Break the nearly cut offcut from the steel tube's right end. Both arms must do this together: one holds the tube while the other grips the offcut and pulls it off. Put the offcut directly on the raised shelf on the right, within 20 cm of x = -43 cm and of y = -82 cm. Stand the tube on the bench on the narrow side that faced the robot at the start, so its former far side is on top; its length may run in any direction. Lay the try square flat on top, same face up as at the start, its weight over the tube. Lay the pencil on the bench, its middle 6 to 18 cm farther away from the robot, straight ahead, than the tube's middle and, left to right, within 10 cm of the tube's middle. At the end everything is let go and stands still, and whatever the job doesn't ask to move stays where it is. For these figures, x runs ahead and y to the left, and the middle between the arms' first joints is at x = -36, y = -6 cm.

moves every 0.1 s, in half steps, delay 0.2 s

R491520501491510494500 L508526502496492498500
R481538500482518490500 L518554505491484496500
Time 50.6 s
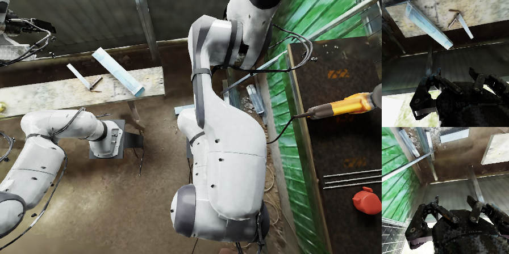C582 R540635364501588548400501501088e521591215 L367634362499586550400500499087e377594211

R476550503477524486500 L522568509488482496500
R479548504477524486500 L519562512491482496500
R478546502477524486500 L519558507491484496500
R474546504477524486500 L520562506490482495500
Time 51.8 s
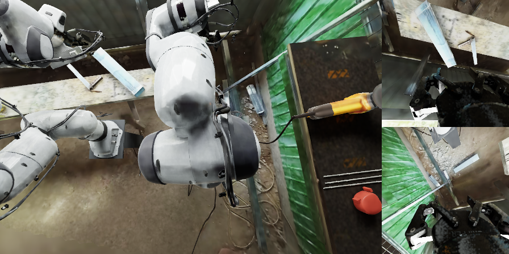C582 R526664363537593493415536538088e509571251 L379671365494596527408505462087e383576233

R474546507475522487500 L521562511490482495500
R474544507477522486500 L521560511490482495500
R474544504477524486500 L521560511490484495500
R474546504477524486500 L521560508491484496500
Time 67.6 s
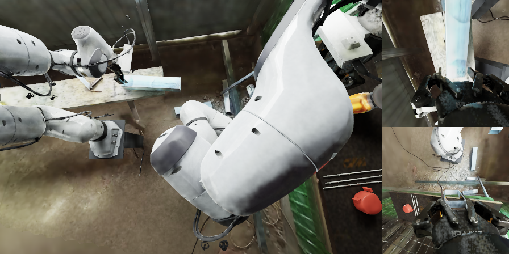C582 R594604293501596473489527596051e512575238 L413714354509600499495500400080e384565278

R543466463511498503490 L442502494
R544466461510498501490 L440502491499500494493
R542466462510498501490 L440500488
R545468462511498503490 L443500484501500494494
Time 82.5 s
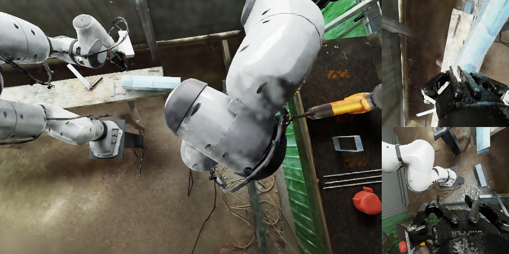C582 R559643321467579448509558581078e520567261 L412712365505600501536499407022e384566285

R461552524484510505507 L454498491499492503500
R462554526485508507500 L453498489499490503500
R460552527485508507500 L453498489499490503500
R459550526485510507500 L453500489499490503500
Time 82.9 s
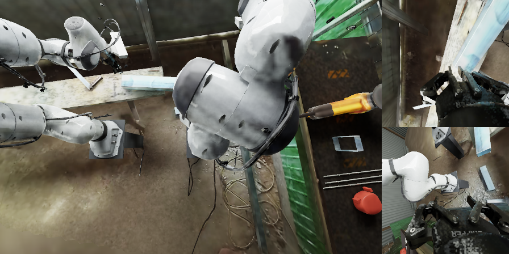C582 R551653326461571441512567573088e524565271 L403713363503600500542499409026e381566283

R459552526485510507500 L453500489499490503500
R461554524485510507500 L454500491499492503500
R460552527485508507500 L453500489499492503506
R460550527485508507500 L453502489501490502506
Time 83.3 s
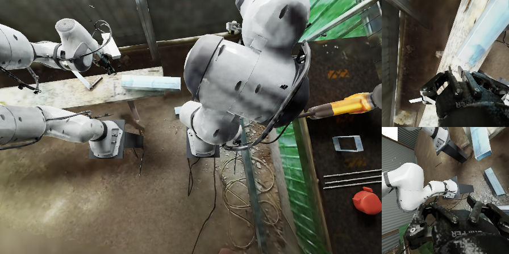C582 R543664331453562437513576564088e529566282 L393713361501600500549499413026e379566280

R461550529485508507500 L460502489501492502506
R461552529484510508500 L467502492501494502500
R460550527483510506500 L471500495501494502500
R461550529485508507500 L468502494501494502500
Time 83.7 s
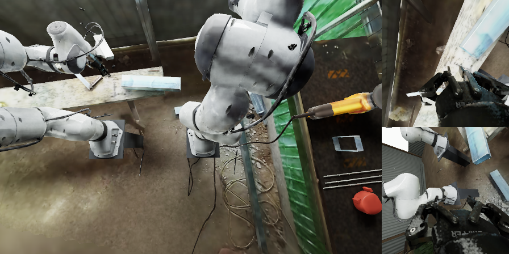C582 R535676336447552433513583554088e535569296 L384714359500600499554499416033e378565278

R461550529485508507500 L469502491500494500500
R460550527485510507500 L470502493502494499500
R462552526485510507500 L469502496502494499505
R461552529484508505500 L470502493501494502505
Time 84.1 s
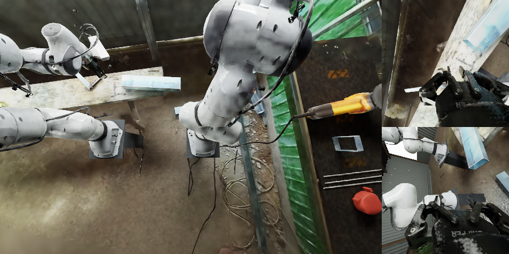C582 R527687341440541431512590543088e540575310 L378715357500600499558499418033e377565278

R461548529484508505500 L470502493501494502500
R460550530484508508500 L470502493500494500500
R461550529484510508500 L469504491502494499500
R463550528485510507500 L468502494502494499500
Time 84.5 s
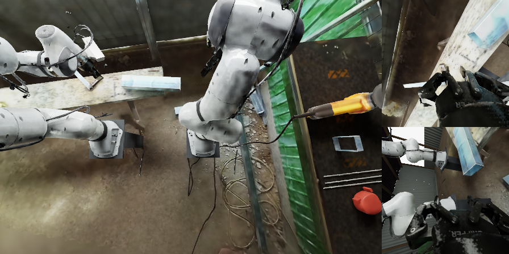C582 R519698346434530431510594531088e544584323 L372716356500600499561500421039e376565277

R461550529485510507500 L470504493501494502512
R461550529485508507500 L470504493501494502512
R463550531485508507500 L470504493500494500509
R461550529484508508500 L468504494500494500500
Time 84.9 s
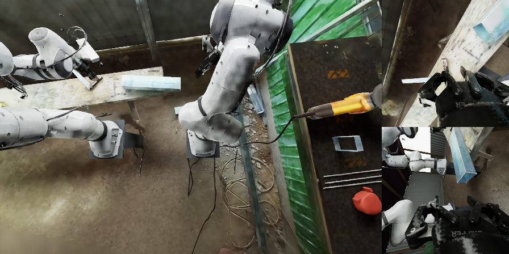C582 R511709351429519433507598520088e547596334 L366716354500600500565500424045e375566277

R465542527485508507500 L471502495500494500500
R470536524487508506500 L476502496501494502500
R478528521490506504500 L482502497
R487512513495504503500 L489502497
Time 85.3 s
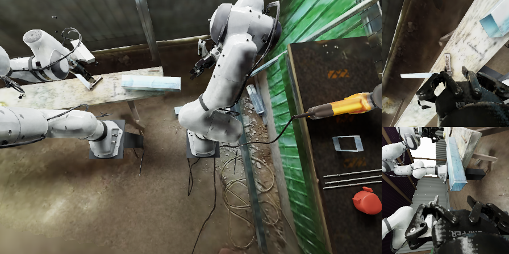C582 R504719355424508435503600509088e548609343 L360717353500600499568500427050e374566278

R490510511497502502500 L487502499500498500500
R488510510497502502500 L485500498
R486516511495504503500 L483500499502496499500
R486514509495504503500 L487500499
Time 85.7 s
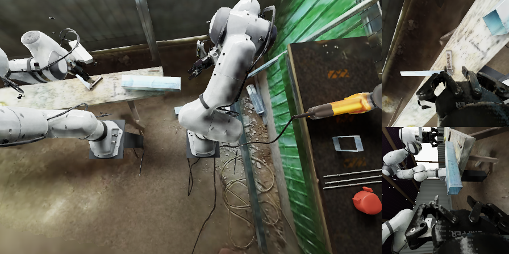C582 R501723358423505437502600505088e549615346 L357718352500600499570500428050e374566278

R492508510 L490502499
R492504510497502502500 L490502499
R489506509 L490500499500498500500
R490512506495502503500 L487500499
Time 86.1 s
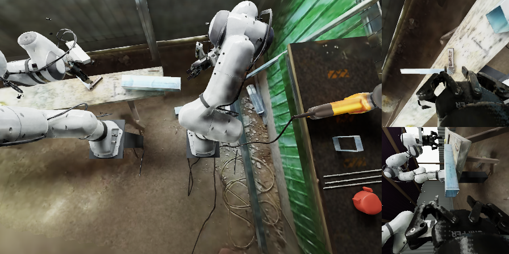C582 R499726359422502438501600502088e549620348 L355718351500600500571500429050e373566278

R494506506 L493500500
R499498506
R500496504
R499496503
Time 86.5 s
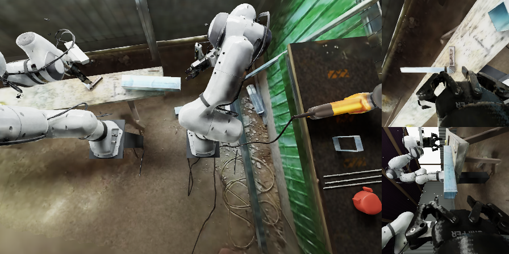C582 R497728360421500439500600499088e549623349 L354718351500600500571500430050e373566279

hold
hold
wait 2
R479500485500500500493 L501520502500498500490
R459500472500500500493 L502542503500498500490
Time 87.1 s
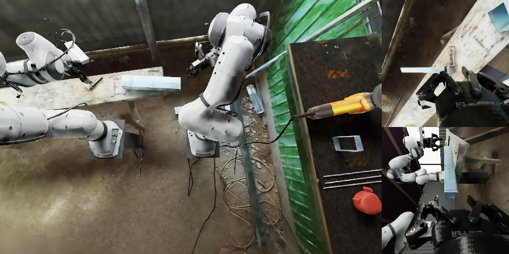C582 R497727360421499439500600499088e549622348 L354718351500600500571500430050e373566280

R444502460502500499489 L503558505501500502492
R445502461502500499493 L504556507
R449500464502502499488 L502540503
R449502464502502499493 L501530502
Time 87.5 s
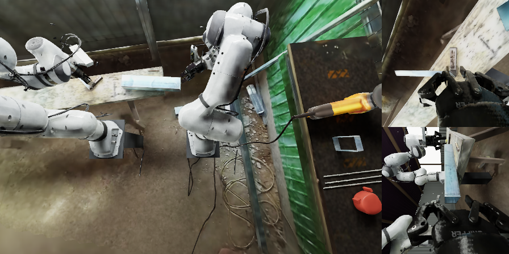C582 R489727354421499439499600499077e546620348 L354727352500600500572500430040e373568291

R471502476502500499460 L499514503500500500460
R490502492502500499460 L500504500499500498460
R505502504500502500460 L500498500500500500462
R504500502498502501460 L500498500500500500472
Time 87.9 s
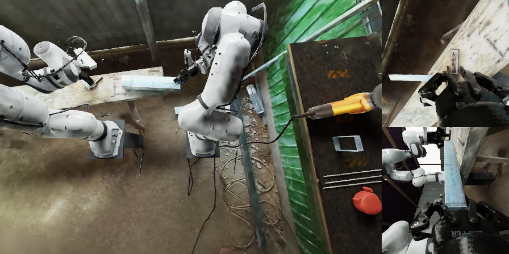C582 R481727348421500439500600500059e543616348 L354732352499600500572500430032e375570300

R500500500500500500460 L500498500500502500477
R500500500500498500460 L500498500502502499477
R500500500500498500460 L500498500502500499477
hold
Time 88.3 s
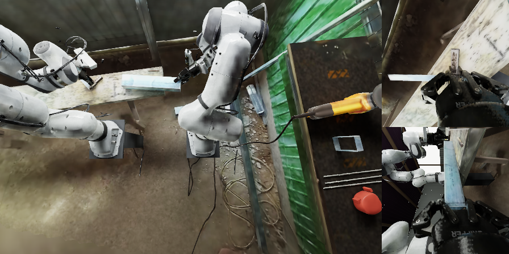C582 R481727349420500439500600500053e543616348 L354732352500600500572500430022e375570300

hold
hold
hold
R498492501516498499490 L500472500
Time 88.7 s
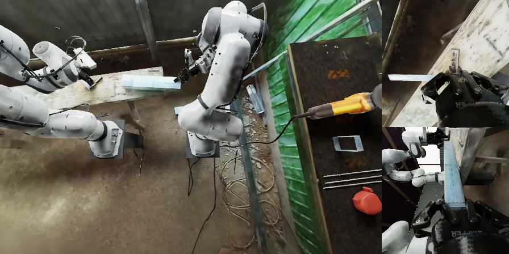C582 R481727349421500439501600500053e543615347 L354732352500600500572500430022e374569298

R498484501532496499490 L500446500
R496478505543496497490 L509430499499510498490
R497474502540496496490 L514436500497520499490
R498480497537496498490 L525462506498528501490
R498482497538496500490 L530476510498536501490
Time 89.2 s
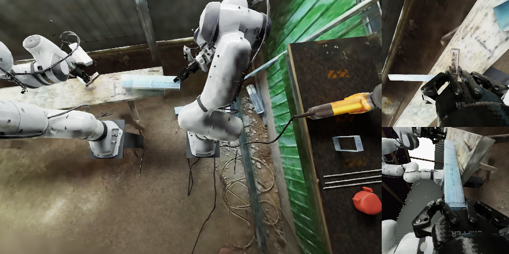C582 R481725350423515438501598522052e540606343 L355721352500600501568500426022e373566284

R498482497539496499490 L532488510500538500490
R495482496539496499490 L534486512500538500490
R497484495539496502490 L531484511500538500490
R497486495537496503490 L531484511497538499490
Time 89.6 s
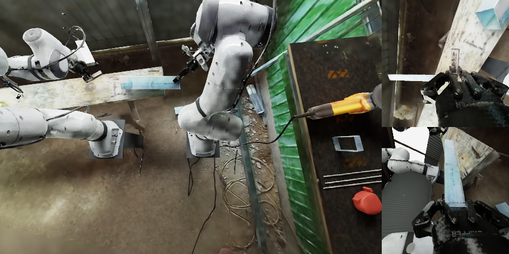C582 R481722350425533442500587549052e537594335 L362716355500600501546501411022e373566277

R499488494537496503490 L531484511497538499490
R499488494539496502490 L532484513499536498490
R499488494539496502490 L534484512499536498490
R499490494540496503490 L532484510499538498490
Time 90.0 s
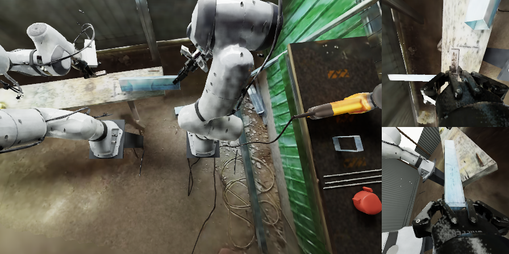C582 R481721349427547450497570571052e533584326 L368713357499600500518500402022e373566275

R499494494538496504490 L534484512500538500490
R500496493538496504490 L532484510500538500490
R500498496538496504490 L533486508499538498490
R500500496538496504490 L533486508499538498490
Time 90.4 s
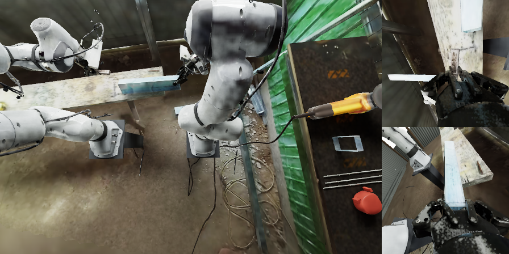C582 R481720348428558463493548588052e530577316 L375710359500600500490500401022e373566273

R502502496538496504490 L535488504499538498490
R502506496539496506490 L535490499498538501490
R503508498539496506490 L536490497500538500490
R503510498539498506490 L536490497500538500490
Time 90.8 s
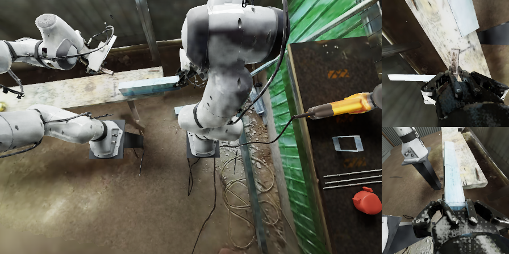C582 R480721348426564477488521597052e528573309 L382707360500600500461500408022e372566272

R503504498523500502490 L537492491499538498490
R503500498506502499490 L536494489497538499490
R504500502501500497536 L538496485499538498490
R504500502501500497536 L539496483500538500490
